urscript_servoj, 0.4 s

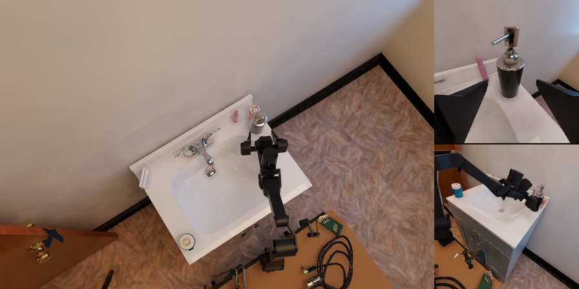R joints -28 100 59 20 0 0, 453 -245 107, 82 -44 -36, -48 -88 -1, 86. Camera 195 135 1475, 22 -14 -96, -54 -84 0
servoj([-0.4960, 1.7422, 1.0333, 0.3457, -0.0025, 0.0046])
rq_move(0)

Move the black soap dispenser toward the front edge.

servoj([-0.4919, 1.8364, 1.1222, 0.3514, 0.0043, 0.0061])
